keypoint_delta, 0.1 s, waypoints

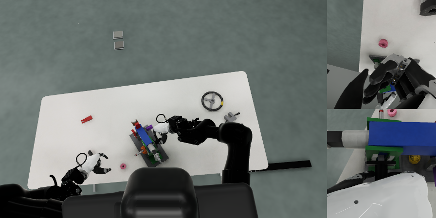R -46 1120 326, -37 77 -52, -51 30 81, 21, tips -36 124 220, -31 162 204, -40 120 159, -60 125 150, -80 130 142. L -291 1113 209, 72 69 14, -36 19 91, 57, tips 36 108 226, 29 180 206, 41 123 159, 61 128 151, 82 135 145. Camera 1224, -1 91 41, 100 2 0

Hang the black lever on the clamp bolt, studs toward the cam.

R501501500489505517510493483t500499500i500500500m500500500l500500500 L497523527478537436449528439t500501500i500499500
